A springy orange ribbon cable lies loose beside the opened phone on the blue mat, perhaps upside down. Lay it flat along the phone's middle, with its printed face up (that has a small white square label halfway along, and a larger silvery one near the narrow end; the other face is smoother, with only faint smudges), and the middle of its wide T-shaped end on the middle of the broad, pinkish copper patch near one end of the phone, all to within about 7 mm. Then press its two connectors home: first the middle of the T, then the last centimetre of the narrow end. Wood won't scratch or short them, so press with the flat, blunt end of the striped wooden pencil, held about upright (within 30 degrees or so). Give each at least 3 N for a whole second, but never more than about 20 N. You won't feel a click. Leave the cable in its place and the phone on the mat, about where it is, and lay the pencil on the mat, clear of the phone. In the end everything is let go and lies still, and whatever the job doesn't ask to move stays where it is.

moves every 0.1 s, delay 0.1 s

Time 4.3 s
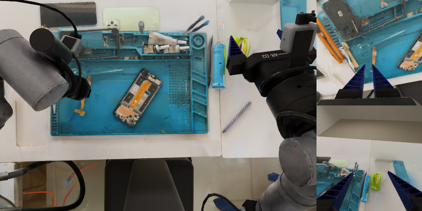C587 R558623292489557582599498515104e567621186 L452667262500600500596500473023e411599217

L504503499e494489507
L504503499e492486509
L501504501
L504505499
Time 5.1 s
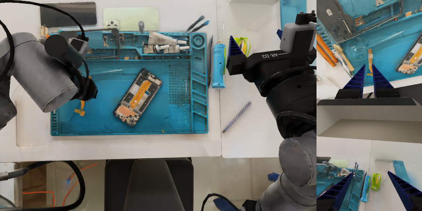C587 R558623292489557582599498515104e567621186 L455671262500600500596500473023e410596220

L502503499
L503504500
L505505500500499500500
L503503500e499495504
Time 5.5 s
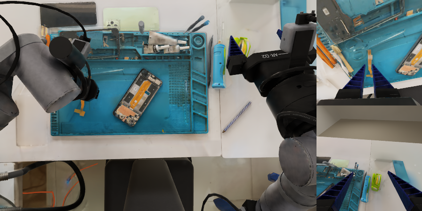C587 R558623292489557582599498515104e567621186 L456672262500600500596500473023e410595221

L502503500e497493505
L499503501
L500503499
L500503500
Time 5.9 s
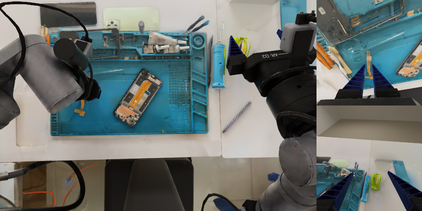C587 R558623292489557582599498515104e567621186 L456674262500600500596500473023e410594222

L500503500
L500504499
L501504499
L501504498
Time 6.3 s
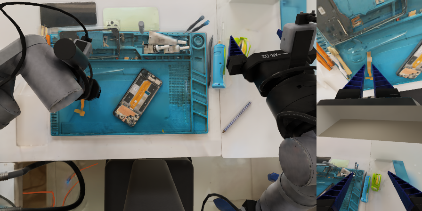C587 R558623292489557582599498515104e567621186 L456674262500600500596500474023e410594222

L500500500
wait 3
L500500500500500500476
L500500500500500500476
L500501499500500500488
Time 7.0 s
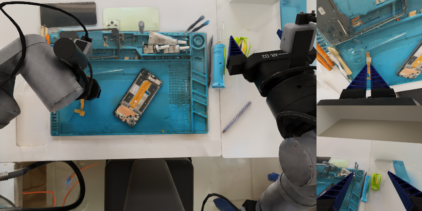C587 R558623292489557582599498515104e567621186 L456674263500600500596500474010e410594222

L500501499500500500491
L501500500500500500491
L501500500500500500491
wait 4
R495500497497498504495 L502490500500500499491
R490501494495497508495 L503480500500500497491
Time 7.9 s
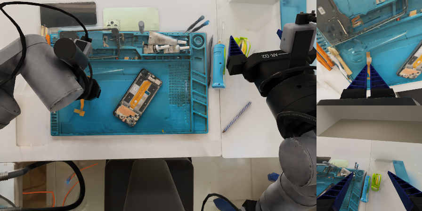C587 R557624292487557581599500516103e568621187 L456674262500600499596500474010e410594222

R484500489491494514485e523494511 L512463503500498488491
R476501484487492519487e529492513 L521453504500496480491
R477501482486491520481 L525457506500495476491
R474501481487491521487 L527465504499496475491
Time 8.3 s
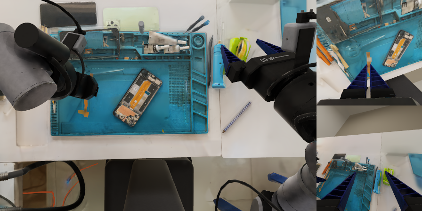C587 R548624286466564569594525524086e575618191 L463660263521598499595480477010e405591220

R475502481486492522481e515495504 L526472504498495474491
R474502480486491522487e519494501 L526475505498495474491
R476503480486491521481 L524478504497495474491
R474503480486491522487 L526478504497495473491
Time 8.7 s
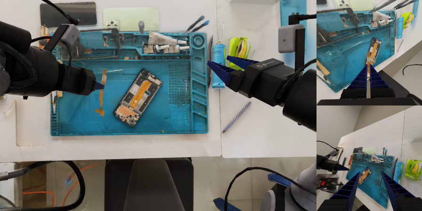C587 R537624277437560549577557528062e579617194 L475648264556583499582445482010e401592213

R473501482486491523481e506498499 L526480504496495474491
R473501482486491523487e510497497 L526481504495496474491
R474504483486491522482 L526481504495497474491
R473504484487491522488 L525481505495496474491
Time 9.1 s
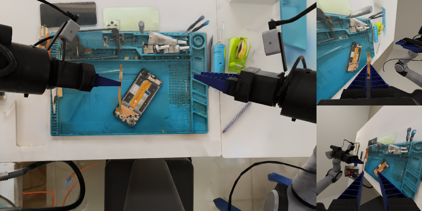C587 R526624268414544528550584522039e580616194 L486639265583556499555417489010e405600209

R473502487487490522491e498499507 L525479504495497474491
R473501489487490523500e501497510 L525479504494498474491
R476502493487491521500 L524479504494498476491
R477502496488492519500 L522480504495498478491
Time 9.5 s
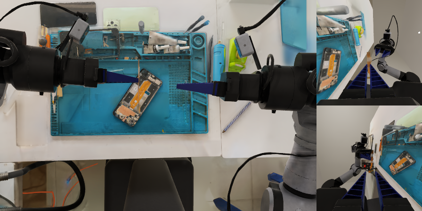C587 R514624262401514507514599508028e578616198 L498629267599516499516401497010e415608207

R484500498492494514500 L515484503497499484491
R490500499495496509500e506495510 L509490503498500490491
R495500500498498504500e510495504 L503494503499500496491
R498504499 L501497501
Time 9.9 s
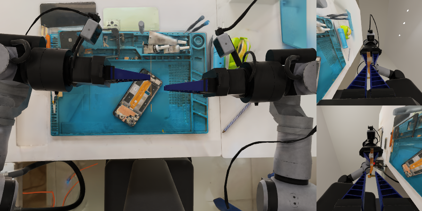C587 R509624262400500500500600500028e576615203 L503625267600500500500400500010e422611208

L499498501
hold
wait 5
R495499502499500500500
R490498503498500500500
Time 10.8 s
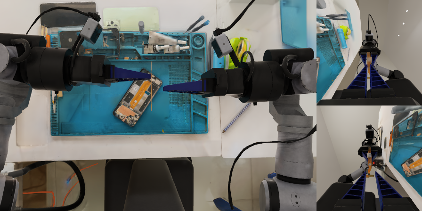C587 R508624262400500500500600500028e577615203 L503625268600500500500400500010e422611208

R492498501
R493499500e509497499
R492500500e511497499
R492503498
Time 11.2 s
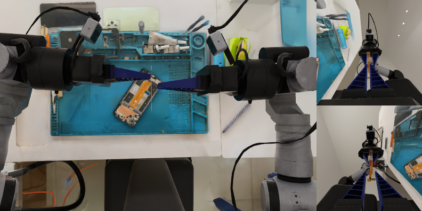C587 R505623263400499500499600499028e577614203 L503625268600500500500400500010e422611208

R494501499
R494500500
R493499500
R494499499
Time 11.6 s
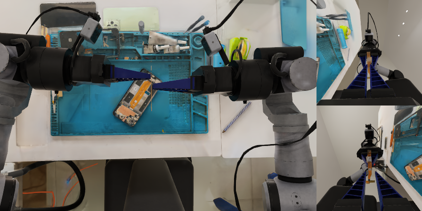C587 R503624262400500500500600499028e578614204 L503625268600500500500400500010e422611208

R496499499e505498500
R498500500e506498500
R500501499499500499471
R500500500499500500471
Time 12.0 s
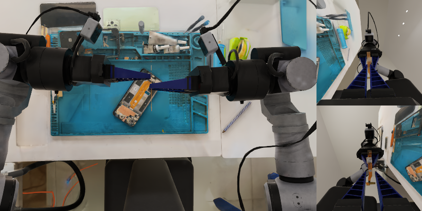C587 R501624262400500500500600498016e579614204 L503625268600500500500400500010e422611208

R500500499500500500484
R500500499500500500492
R500500500500500500492
R500500500500500500492
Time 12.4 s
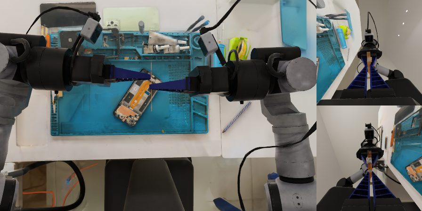C587 R501624262400500500500600498009e579614203 L503624268600500500500400500009e422611208

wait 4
L500500500500500500514
L500500500500500500514
L489500501501499501511
L478500501501499502500
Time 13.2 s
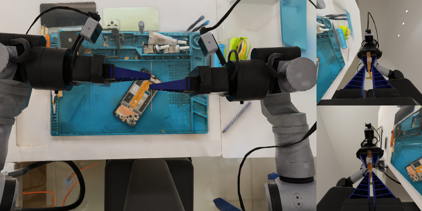C587 R501624262400500500500600498009e579614203 L502624268600501500501400500021e420611208

L458501506506496510500
L446501510510493517500
R502506500498500496492 L446500513513491521500
R504512499497500491492 L455501512514490523500
